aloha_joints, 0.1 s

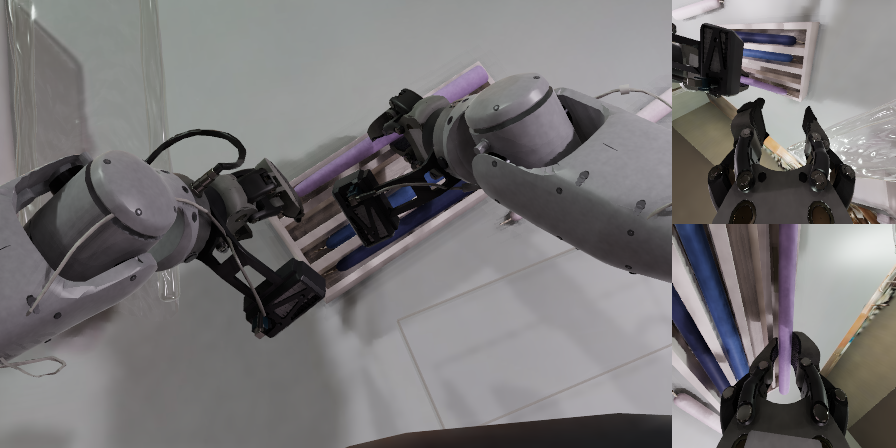R joints -13 -68 -12 -63 -88 -31 8, 546 -44 46, 37 39 -85, 71 47 52, 17. L joints 10 -47 10 -94 111 -35 5, 449 90 115, 27 -45 -85, -43 73 -53, 49. Camera 179 37 1040, 26 -2 -96, -6 -100 0
[0.171, -0.825, 0.177, -1.645, 1.937, -0.611, 0.083, 0.40, -0.233, -1.190, -0.208, -1.095, -1.539, -0.542, 0.136, 0.14]

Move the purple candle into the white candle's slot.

[0.171, -0.825, 0.177, -1.645, 1.937, -0.611, 0.083, 0.40, -0.222, -1.169, -0.195, -1.141, -1.524, -0.550, 0.174, 0.37]
